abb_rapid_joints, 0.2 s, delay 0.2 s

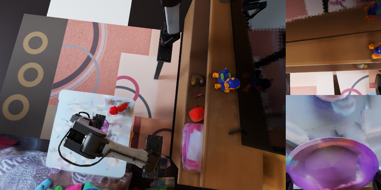R joints 163 150 80 -29 1 -12, -335 -207 90, 16 -3 -99, 7 100 -2, 91. L joints 12 77 97 -84 7 11, 274 347 592, 46 -3 -89, -1 -100 3, 98. Camera -74 -136 1091, -2 16 -99, 99 13 0
T_ROB_R: MoveAbsJ [163.4,150.3,80.3,-29.3,1.0,-12.3], vmax, fine, tool0;
T_ROB_R: g_MoveTo 90.5;
T_ROB_L: MoveAbsJ [12.3,77.0,97.2,-83.8,7.2,10.6], vmax, fine, tool0;
T_ROB_L: g_MoveTo 98.2;

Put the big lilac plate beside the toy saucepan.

T_ROB_R: MoveAbsJ [159.1,157.4,91.5,-33.6,4.1,-29.9], vmax, fine, tool0;
T_ROB_R: g_MoveTo 85.4;
